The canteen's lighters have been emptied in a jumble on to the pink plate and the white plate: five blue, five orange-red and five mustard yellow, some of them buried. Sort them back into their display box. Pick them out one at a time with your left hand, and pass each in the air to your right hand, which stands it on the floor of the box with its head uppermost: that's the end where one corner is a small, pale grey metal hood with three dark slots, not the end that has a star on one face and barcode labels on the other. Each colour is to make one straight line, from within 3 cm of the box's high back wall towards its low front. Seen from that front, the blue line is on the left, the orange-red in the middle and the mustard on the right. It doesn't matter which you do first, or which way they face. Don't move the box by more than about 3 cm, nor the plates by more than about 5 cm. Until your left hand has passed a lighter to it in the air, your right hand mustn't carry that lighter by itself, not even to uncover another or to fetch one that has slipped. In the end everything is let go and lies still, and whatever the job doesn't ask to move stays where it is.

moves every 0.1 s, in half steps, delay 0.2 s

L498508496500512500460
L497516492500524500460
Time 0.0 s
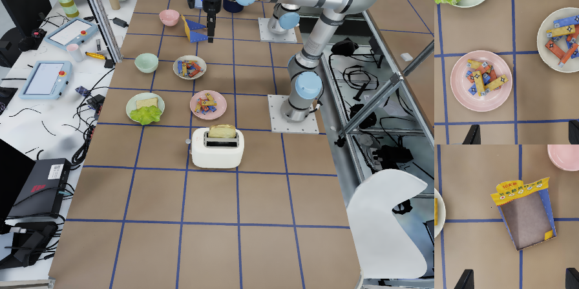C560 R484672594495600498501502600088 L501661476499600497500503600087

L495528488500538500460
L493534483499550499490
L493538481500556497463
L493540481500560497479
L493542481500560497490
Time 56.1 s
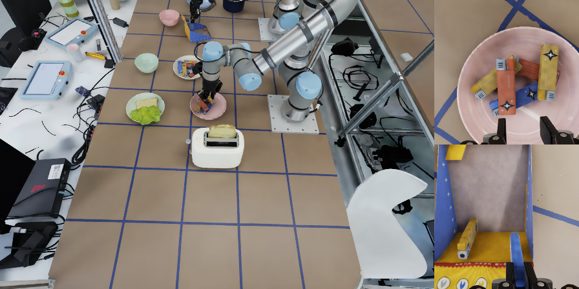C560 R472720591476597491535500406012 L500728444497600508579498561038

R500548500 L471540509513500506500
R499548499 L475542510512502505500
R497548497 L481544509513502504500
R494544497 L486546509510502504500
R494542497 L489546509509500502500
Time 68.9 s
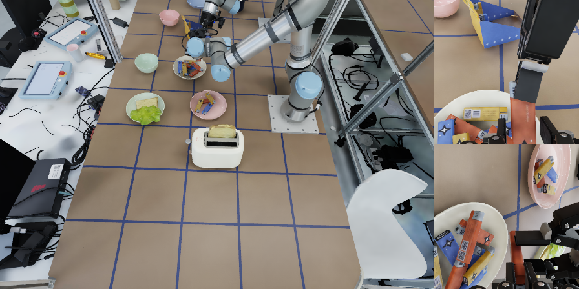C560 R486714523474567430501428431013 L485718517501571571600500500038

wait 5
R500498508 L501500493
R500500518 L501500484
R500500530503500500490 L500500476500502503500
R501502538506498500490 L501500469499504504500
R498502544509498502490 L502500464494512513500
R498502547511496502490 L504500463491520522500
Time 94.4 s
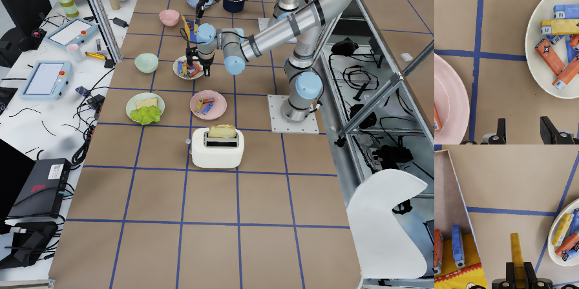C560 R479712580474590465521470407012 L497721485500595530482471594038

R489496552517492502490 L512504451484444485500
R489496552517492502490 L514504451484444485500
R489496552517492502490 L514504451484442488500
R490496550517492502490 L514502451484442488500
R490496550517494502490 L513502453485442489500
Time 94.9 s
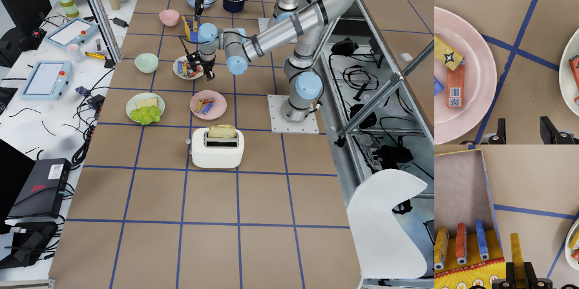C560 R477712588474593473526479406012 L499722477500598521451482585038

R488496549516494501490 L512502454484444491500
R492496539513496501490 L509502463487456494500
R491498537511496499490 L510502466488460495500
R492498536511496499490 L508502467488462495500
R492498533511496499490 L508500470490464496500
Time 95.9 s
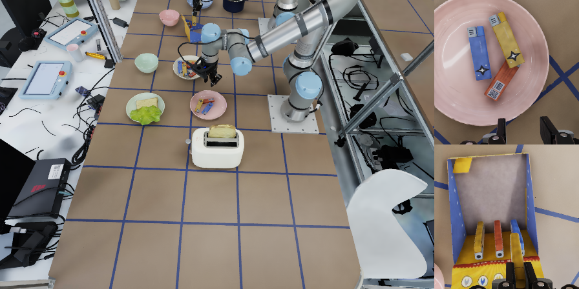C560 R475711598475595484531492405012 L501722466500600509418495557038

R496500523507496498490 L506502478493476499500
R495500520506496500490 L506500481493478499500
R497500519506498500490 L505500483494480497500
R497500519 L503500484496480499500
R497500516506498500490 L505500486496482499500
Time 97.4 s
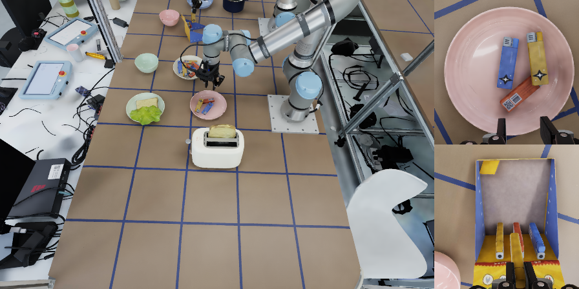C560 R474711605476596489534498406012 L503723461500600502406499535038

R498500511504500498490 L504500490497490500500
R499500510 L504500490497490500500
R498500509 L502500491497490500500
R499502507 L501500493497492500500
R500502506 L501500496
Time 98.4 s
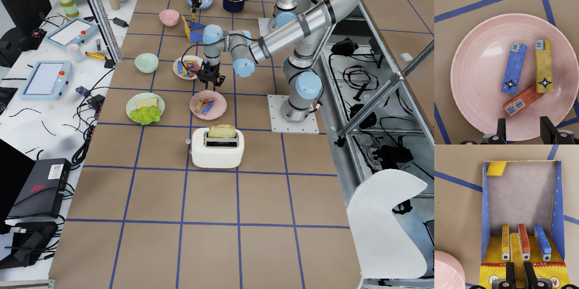C560 R473711606476597491535499406012 L503723459500600500404500528038

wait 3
R501508501 L494506497501502501500
R500518503 L487514496504500501500
R500528506 L481522494507500504500
R499538507 L475530491510500504500
R498544509 L473536489510500504500
R498546509501498501490 L471536490510500504500
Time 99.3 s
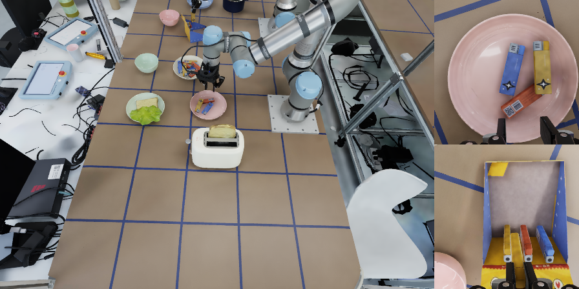C560 R473713607476597491534500406012 L502724458499600502404498528038

R498548509 L471538490510500504500
R499548507 L471538490510500504500
R499548504 L470538489510500504500
R500548503 L470538489510500504500
R501548501 L471540487510500504500
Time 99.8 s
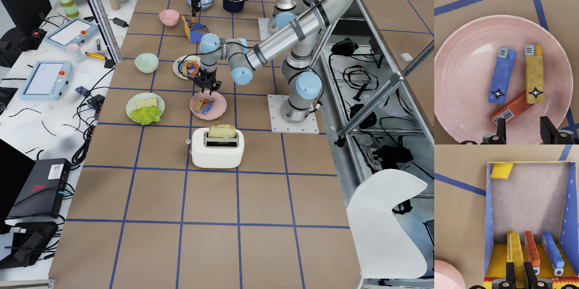C560 R472721608476597491535500406012 L497730457496600507404495528038

R500548500 L473540489512500505500
R499548499 L473542492512500505500
R496548499 L474542493512500505500
R494546497 L477544493509498502500
R494542497 L480544495506498503500
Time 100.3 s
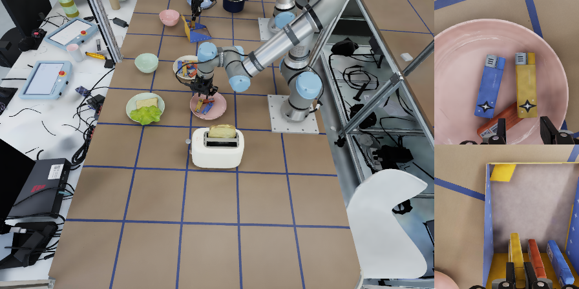C560 R472728609476597491535500406012 L493736455494599513404491528038

R496536496 L484542497
R498530496 L490538499
R498524496 L493532502
R500522497 L496528502
R500516497 L497524503
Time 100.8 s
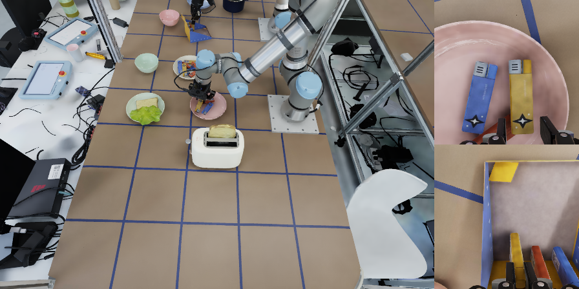C560 R471733608476597491535500406012 L491741455493599514404489527038

R501510496 L497522503
R501506496500500500514 L500516503
R503504497500500500506 L500512503
R503502497500500500506 L500508503501500499462
R503502497500500500506 L501506501501500499462
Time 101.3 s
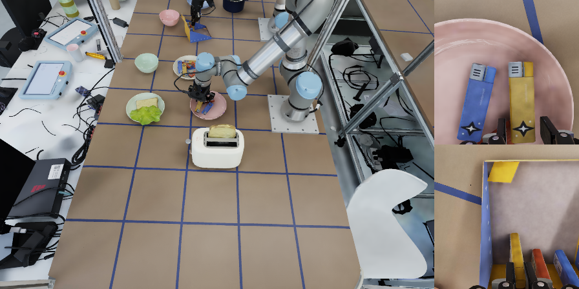C560 R471734608476597491535500406012 L490744455493599514404489527038

R501490499 L500500500501500499462
R501476499 L500494500
R500466500 L501488499500500500474
R499454499 L500478497500500500475
R497450500 L498468496501500501475
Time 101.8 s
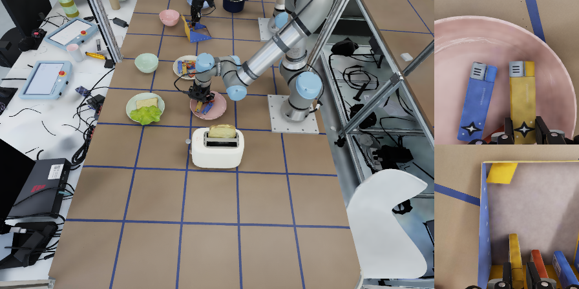C560 R472733608476597491535500406018 L491744455494599515404490527025

R498450496500500500515 L497462497500500500475
R501450493500500500515 L497458500
R502454483497502500515 L496458510503514503490
R504458474493504502515 L495460517503526506490
R505464467490506502500 L496464526505538507490
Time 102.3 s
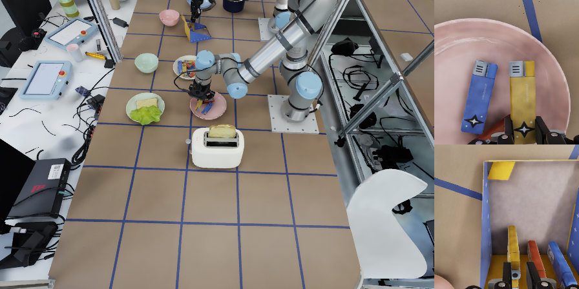C560 R472727607476597491535500406031 L491740455494599515404490527025

R508470461487506502500 L493468532506546508490
R509476457486506501500 L493472537508550510490
R510480456484506499500 L492476539509552511490
R510484453484506499500 L492480541509552511490
R510486453484506499500 L492482541509554511490
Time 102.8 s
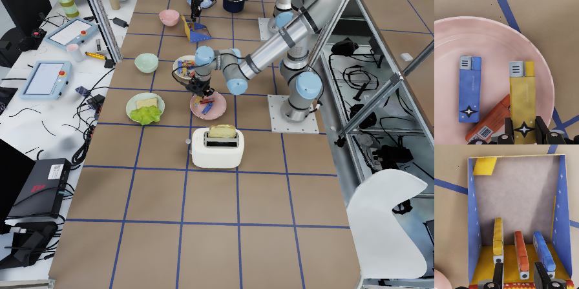C560 R473723602475596487532495405033 L490735460494598520413485546025

R512486451484508499500 L494482543508554512490
R512486451484508499500 L492484544509554514490
R512486451484508499500 L492486544509554514490
R512486451484506499500 L492486544509554514490
R512486451484506499500 L492488544509552514490
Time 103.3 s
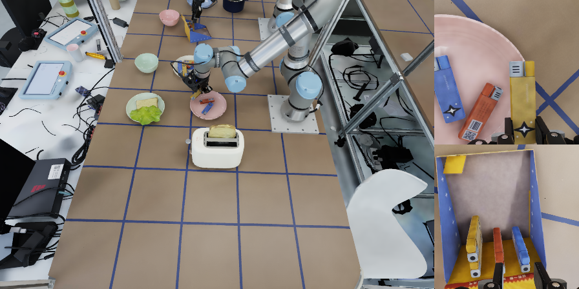C560 R474721595475595480529487405033 L490733466494596526430478568025

R509486451486506501500 L492488544509552514490
R509486451486506501500 L492490544509552517490
R509488451486508501500 L492490544509552517490
R509488451484508499500 L492490544511552518490
R509488451484508499500 L492490544511552518490
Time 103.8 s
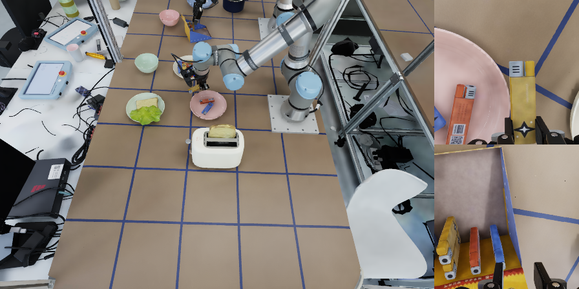C560 R476719587474593473525479405033 L489731473495594533455469584025

R509486451484506499500 L492490544509552519490
R509486451484506499500 L494490546509552519490
R509486451484506499500 L494490546509552519490
R507486450484506499500 L494490546509552519490
R507486450484506499500 L492490544511550521490
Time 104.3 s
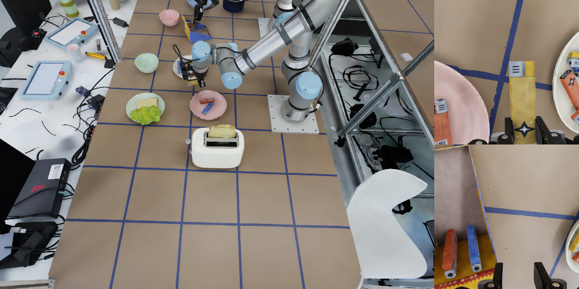C560 R477718581474591467522473406033 L488730479495592538479462590025

R506486452484506499500 L492492544510550522490
R506486452483506498500 L492492544510550522490
R506486452483506498500 L492492544510550522490
R506486452484506497500 L492490544511550523490
R507488450484506497500 L494490546510550525490
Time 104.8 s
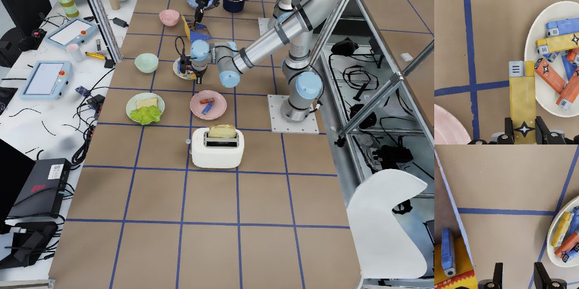C560 R478716573474588461518465408033 L487729486496590544508457590025

R507488450486506498500 L494490546510550525490
R507490450486506498500 L494490546510548525490
R506488452484506497500 L492490544511548526490
R506488452484506497500 L492490544511548526490
R506488452484506497500 L492490544511548526490
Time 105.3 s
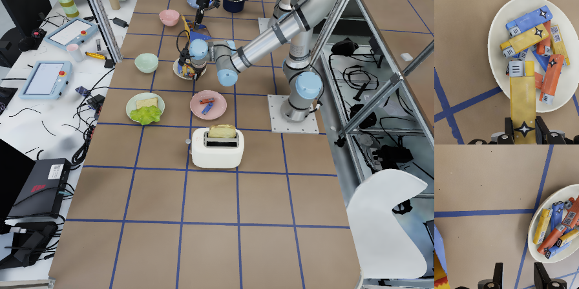C560 R479714565473585454515457411033 L486727494497587550538455581025

R506490452484506497500 L492490544510548528490
R507490450484506497500 L491490546510546528490
R507490450484506497500 L491490546511546529490
R507488450484506497500 L491490546511546529490
R507488450484504497500 L492490544511546529490
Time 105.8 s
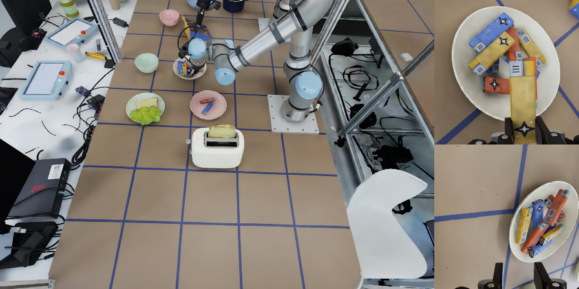C560 R480713558473581448511449414033 L486726500498583555563458566025

R506488452484504497500 L492490544512546532490
R506488452484504497500 L494490546512544532490
R506490452484504497500 L494490546512544532490
R507490453486506495500 L492490544512542532490
R507492463488504495500 L493492534510534525490
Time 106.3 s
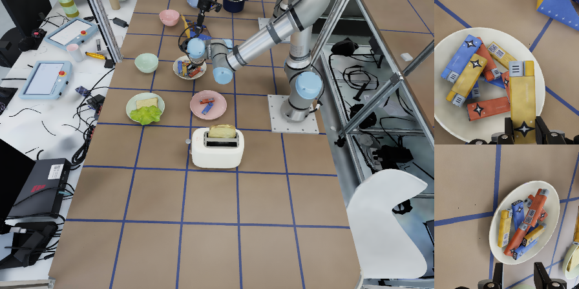C560 R481711551473578443508443419033 L485724507499580561582466546025

R505492464490504496500 L493494532508532524490
R505492467490504496500 L494494530507530522490
R504492469491502498500 L494494527507526522490
R503492470490502499500 L494494527508526521490
R503492470491502498500 L493494526507524519490
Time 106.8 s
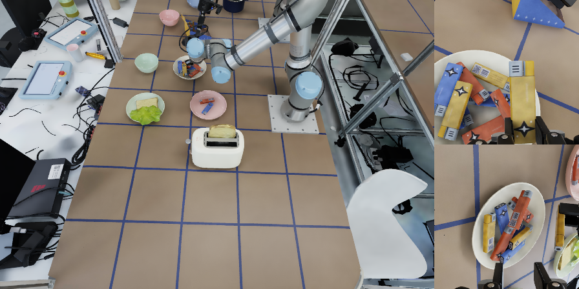C560 R482710546474575439505438422033 L484723512499577564592476530025

R503492473491502498500 L494494524507524519490
R503494476491502498500 L496494523505522518490
R502494477491502498500 L494494522507520517490
R502494480493502499500 L495494520505518515490
R502494480493502499500 L495496517505516515490
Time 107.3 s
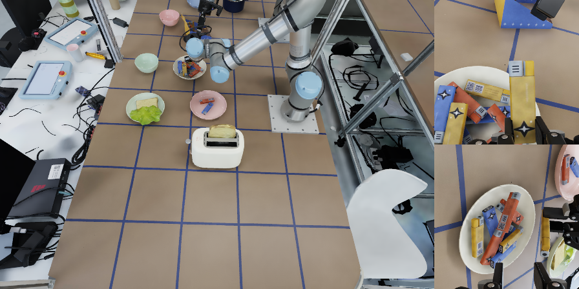C560 R483709542474572436503435424033 L484723515500574567597484518025

R502494483494502497500 L495496517505514512490
R502496483 L495496514505512512490
R502496486 L496496513503512511490
R501496487496500499500 L496496510503510508490
R499494489 L496498510503510508490
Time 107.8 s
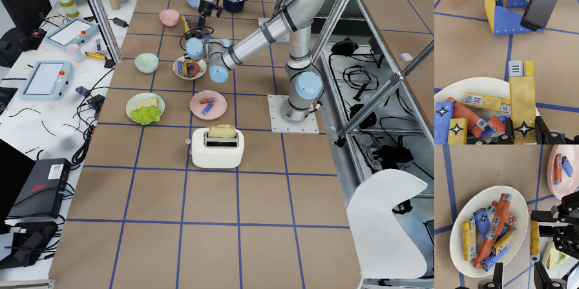C560 R483709539474571435502433426033 L484722518500573568599490511025

R499494489 L496498510502508507490
R500496492496502499500 L498498509502508507490
R500496492 L498498509502506507490
R500496492 L496498507502506507490
R500496492 L496498507502506507490
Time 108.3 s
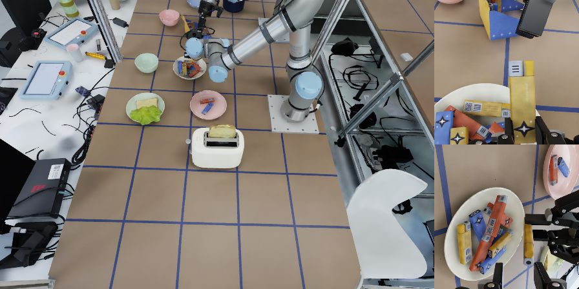C560 R483709538474570434501432427033 L484722519500572569600493507025

R501496490497500500500 L496498507502508507490
R501496490 L498498509502508507490
R500496492496500499500 L498498509502508507490
R500496492 L498498509503508506490
R500496492 L498498509503506506490
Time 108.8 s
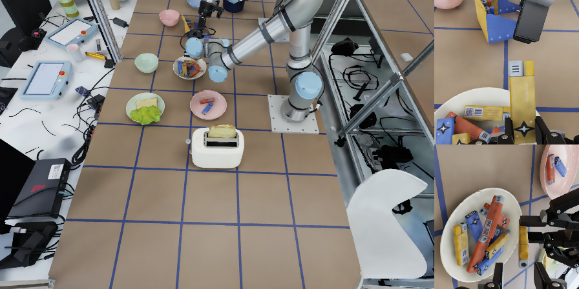C560 R484708537474569433501431428033 L483722520500572570600497503025

R500496492 L496498507503506506490
R500496494 L497498506502504504490
R498496496 L497498503
R500496497 L496498502
R499498499
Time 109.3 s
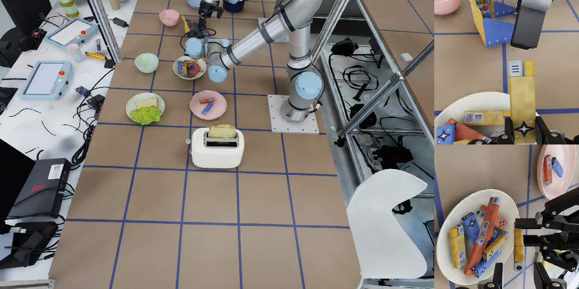C560 R484708536475569432500430429033 L483722521501571571600499500025

hold
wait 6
R500506494497500500500
R499512489494500500500
R500518482493502499500
R502524477493502499500
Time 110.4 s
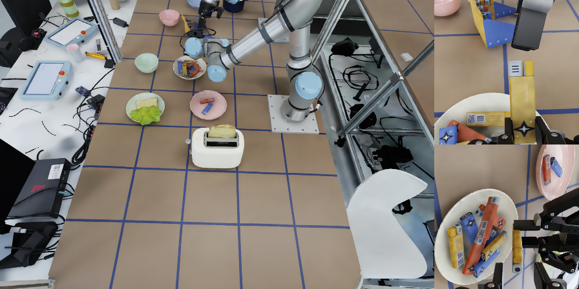C560 R483708535474568431501429430033 L483721521500571571600500500025

R503526473493500499500
R504528471
R504522477497500500491
R505518483500500500491
R504512490500500500486
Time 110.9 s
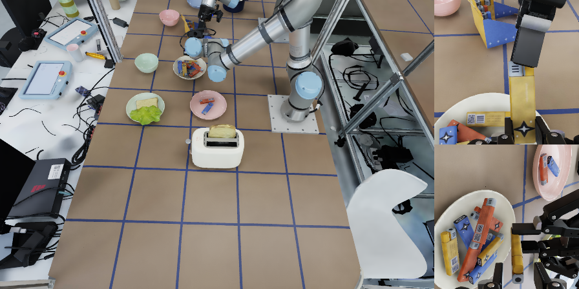C560 R483712531474566429500427432033 L483721521500571571600500500025

R503508494501500499486
R503506497501500499475
R501504499500500500475
R501504499500500500480
R500502500500500500481
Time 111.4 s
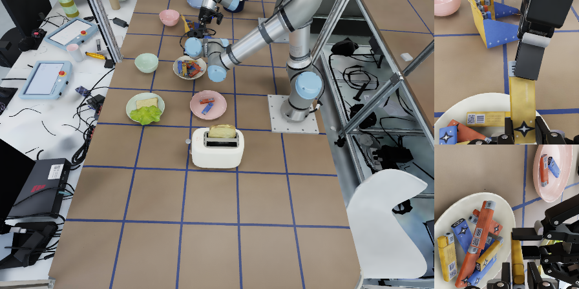C560 R484713530474566429500427432016 L483721521500571571600500500025

R500500500500500500488 L500500500500500500514
R500500500500500500488 L501500501500500500513
R500500500500500500488 L501500501500500500513
L501500501500500500513
L501500501500500500512
